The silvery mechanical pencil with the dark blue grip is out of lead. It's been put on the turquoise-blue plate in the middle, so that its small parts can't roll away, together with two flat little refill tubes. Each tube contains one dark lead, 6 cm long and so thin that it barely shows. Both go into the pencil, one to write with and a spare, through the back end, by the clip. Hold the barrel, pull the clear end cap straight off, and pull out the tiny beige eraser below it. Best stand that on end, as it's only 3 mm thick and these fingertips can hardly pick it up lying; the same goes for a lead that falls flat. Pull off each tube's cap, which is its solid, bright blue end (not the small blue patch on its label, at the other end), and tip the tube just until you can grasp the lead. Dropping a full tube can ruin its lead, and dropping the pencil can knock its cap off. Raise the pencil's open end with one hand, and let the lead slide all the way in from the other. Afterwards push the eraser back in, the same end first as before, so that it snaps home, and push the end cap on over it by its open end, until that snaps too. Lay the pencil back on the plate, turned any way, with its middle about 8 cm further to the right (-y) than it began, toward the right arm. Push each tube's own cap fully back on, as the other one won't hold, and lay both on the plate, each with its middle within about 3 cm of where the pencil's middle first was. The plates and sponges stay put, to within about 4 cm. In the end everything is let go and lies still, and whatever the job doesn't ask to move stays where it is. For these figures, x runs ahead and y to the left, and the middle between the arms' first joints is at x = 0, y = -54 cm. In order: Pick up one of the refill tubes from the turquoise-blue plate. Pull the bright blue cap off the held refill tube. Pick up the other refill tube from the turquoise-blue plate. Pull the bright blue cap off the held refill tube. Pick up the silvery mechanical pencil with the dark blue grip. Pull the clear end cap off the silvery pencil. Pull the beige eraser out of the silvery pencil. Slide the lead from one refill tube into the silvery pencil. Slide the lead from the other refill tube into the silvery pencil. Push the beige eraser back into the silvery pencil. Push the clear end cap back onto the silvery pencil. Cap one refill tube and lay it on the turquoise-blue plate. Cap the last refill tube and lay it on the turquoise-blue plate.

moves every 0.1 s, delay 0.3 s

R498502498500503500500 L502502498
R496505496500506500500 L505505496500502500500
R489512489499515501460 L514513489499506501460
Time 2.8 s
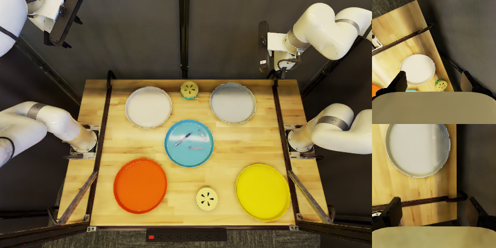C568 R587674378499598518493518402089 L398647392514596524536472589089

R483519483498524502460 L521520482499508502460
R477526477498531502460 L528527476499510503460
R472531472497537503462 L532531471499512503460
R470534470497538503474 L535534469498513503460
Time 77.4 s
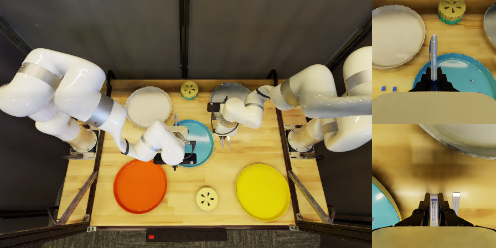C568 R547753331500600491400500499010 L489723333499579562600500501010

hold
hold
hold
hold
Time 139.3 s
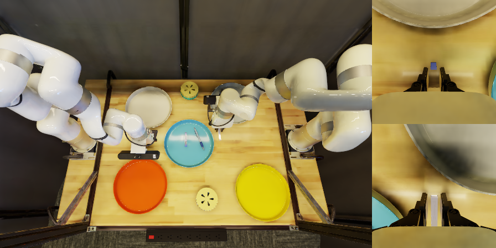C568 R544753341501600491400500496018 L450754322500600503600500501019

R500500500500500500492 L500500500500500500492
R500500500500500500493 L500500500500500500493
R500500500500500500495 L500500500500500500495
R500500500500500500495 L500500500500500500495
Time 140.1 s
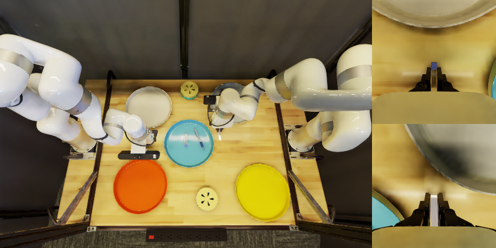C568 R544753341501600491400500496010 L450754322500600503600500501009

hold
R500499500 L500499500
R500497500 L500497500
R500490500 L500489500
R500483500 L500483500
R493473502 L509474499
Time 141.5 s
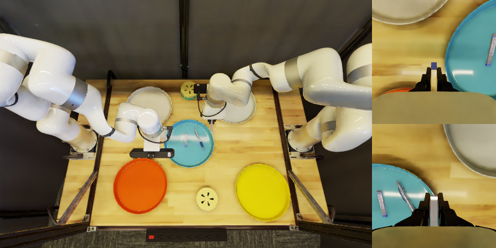C568 R527729345501599490400501498010 L473735319499600503600501501009

R478497490 L557483493
R486500489 L550486497
R492500491 L543490500
R497499494 L533495504
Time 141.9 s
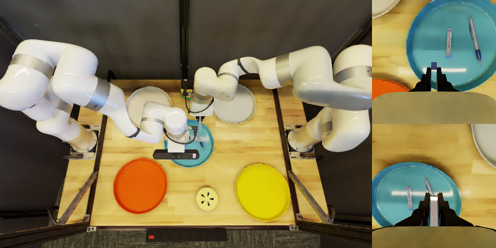C568 R515725343500599490400500499010 L497727316499600503600501501009

R499499496 L526498507
L516500507
L510500504
L504500502
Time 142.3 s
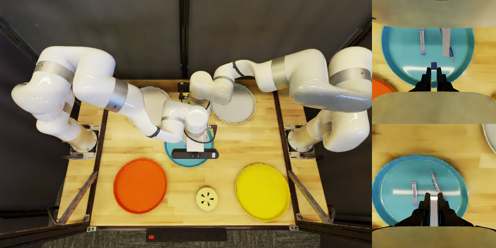C568 R513725340500599490400500498010 L511725318500600503600500501009

hold
hold
hold
hold
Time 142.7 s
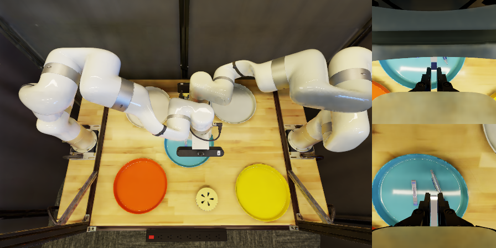C568 R513725340501599490400500498010 L513725319500600503600500501009

R500499498
R500499498
hold
R500500498
R500500497
hold
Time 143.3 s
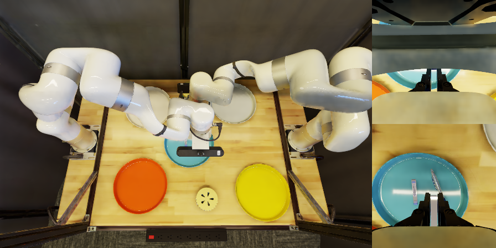C568 R513724339500600490400500498010 L513725319500600503600500501009

hold
hold
hold
hold
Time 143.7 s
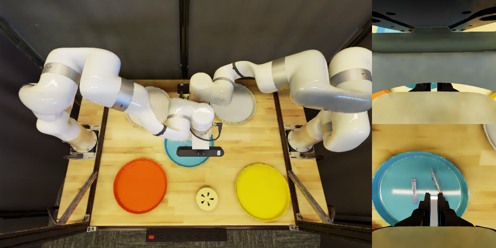C568 R513725338501600490400500498010 L513725319500600503600500501009

hold
R500500499
R500500498
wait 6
R500500499
hold
hold
hold
hold
hold
R500500497
R500500496
R500500497
hold
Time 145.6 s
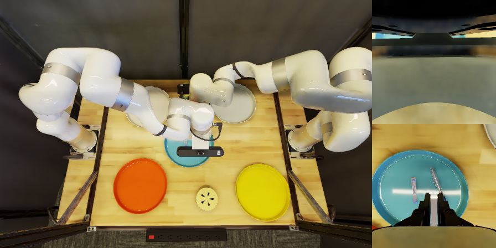C568 R513725338501600490400500498010 L513725319500600503600500501009

hold
hold
L500500501500500500514
L500500501500500500511
L500500501500499500508
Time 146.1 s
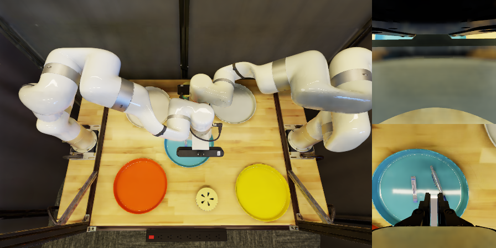C568 R513724337501600490400500499010 L513725318500600503600500501009

hold
hold
hold
hold
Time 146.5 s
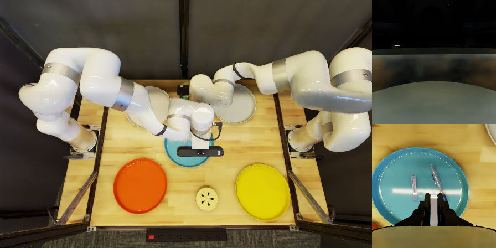C568 R513724337501600490400500498010 L513725319500600503600500501019

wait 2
L500500497
L499500494
L491500491
L483500489
R498503500 L469498491
R496505499 L456498494
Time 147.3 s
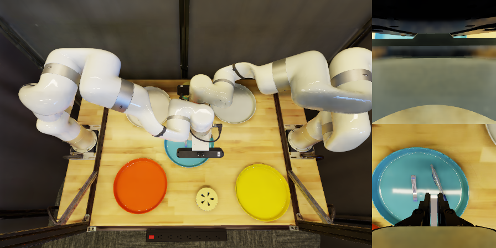C568 R513724337500600490400500498010 L512725317499600503600500502020

R488515498 L448493498500501500540
R480523497 L444490501500501500540
R475533495 L444487503500500500529
R469538494 L444486504500500500511
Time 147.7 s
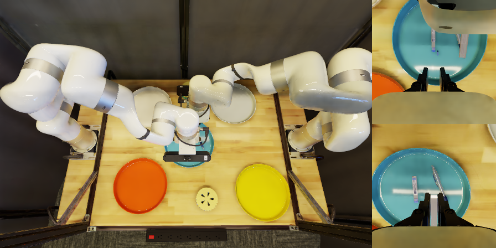C568 R510727337500600490400500498010 L495724314499600503600501501030

R472540494 L446486504
R476538495 L448486504
R484531497 L458488504
R491524498 L466490503
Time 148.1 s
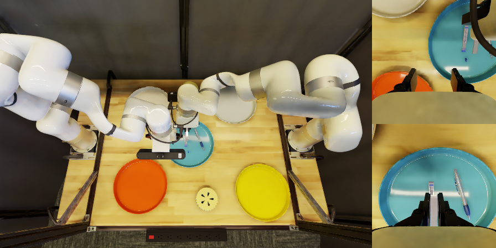C568 R499741335500600490400500498010 L472719315499600503600501501059

R495515498 L479494501
R498509498 L490496500
R499504499 L496498500
R499502499
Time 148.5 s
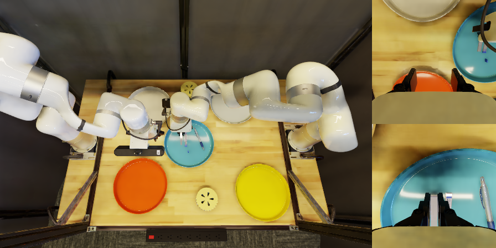C568 R494751334501600490400501498010 L457715317499600503600501501059

R499501499500500501514
R500501499500500500509
R501500499500500500506
hold
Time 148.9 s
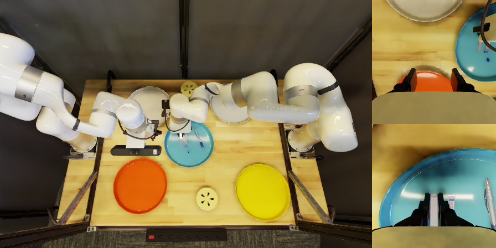C568 R494752334500600490400500499012 L456715317499600503600501501059

hold
hold
hold
hold
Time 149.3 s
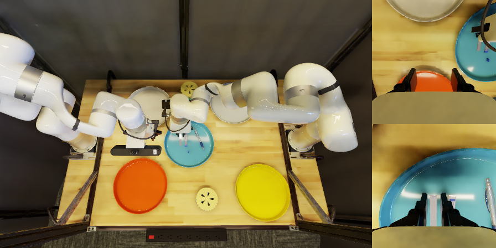C568 R494752334500600490400500499019 L456715317499600503600501501059

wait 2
R500499500
R500497500
R500489500
R500481500
R507472502501500500540
R515468503501500500540
R531467505500500500530
R545470508500500500511
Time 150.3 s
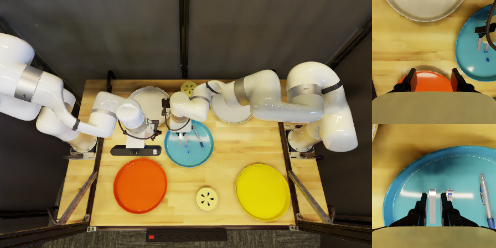C568 R495746334500600491400500499030 L456715317499600503600501501059

R553472509
R556472509
R557473510
R557473509
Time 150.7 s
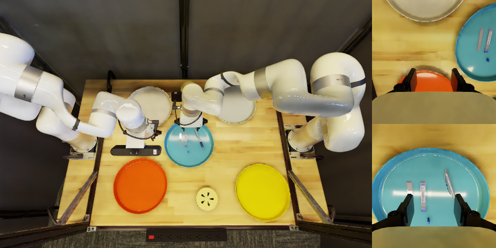C568 R512733336501600491400501498059 L456715317499600503600501501059

R556473509
R554473509
R546477507
R539480506
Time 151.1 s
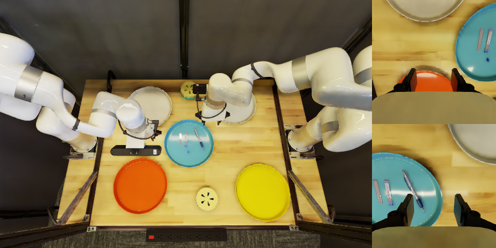C568 R536723340501600491400501498059 L456715317499600503600501501059

R525487504
R512493503
R506498502
R502499501
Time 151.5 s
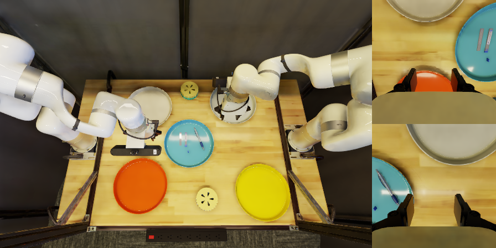C568 R551715342500600491400500498059 L456715317499600503600501501059

hold
hold
hold
L503502500500503500500
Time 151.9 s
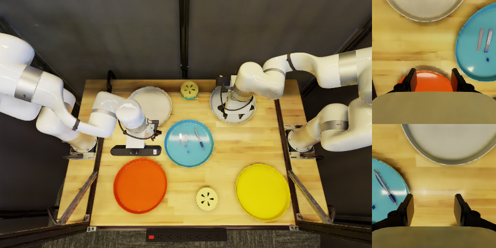C568 R553715343501600491400500498059 L456715317499600503600501501059

L506504499500506500500
L518512497500517500495
L528519496500526500495
L536527494501534501489
L543531493501541501489
L545533493500542501489
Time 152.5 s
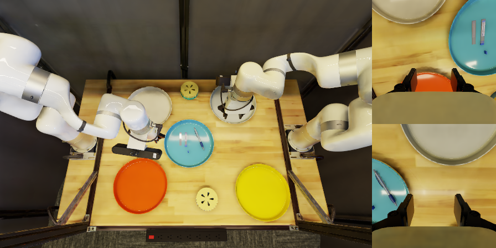C568 R553715343501600491400500499059 L464719316501600503597500476056

L546534493500542501489
L544533493501539501489
L541533493500536501489
L530533495500524501489
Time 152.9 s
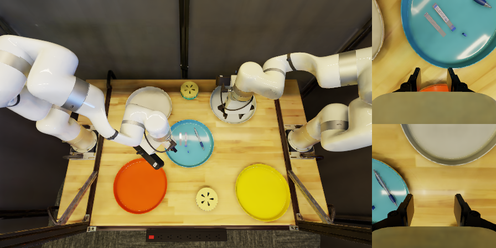C568 R553715343501600491400500499059 L483731312503600502561500421042

L520533497500512500489
L511528499500506501489
L506524500500501501489
L506513501500500500489
